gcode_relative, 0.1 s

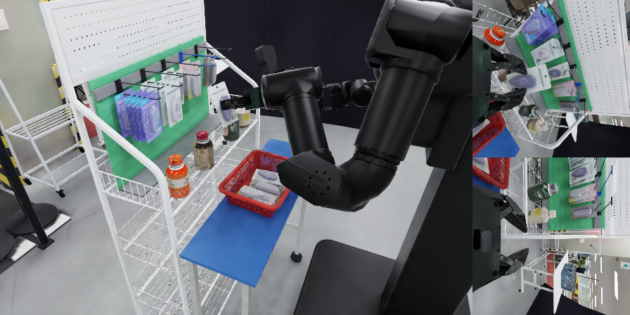R 413 -327 87, 96 0 -30, 0 -100 0, 56. L 462 60 226, 86 -28 -43, -39 -90 -19, 38. Camera 50 872 618, 36 -76 -54, -91 -42 0

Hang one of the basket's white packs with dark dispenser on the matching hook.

T1 G91 G1 X0.0 Y0.0 Z0.0 A0.0 B0.0 C0.0 S56.1
T2 G91 G1 X11.6 Y-4.3 Z3.6 A-0.1 B-2.8 C2.8 S22.6
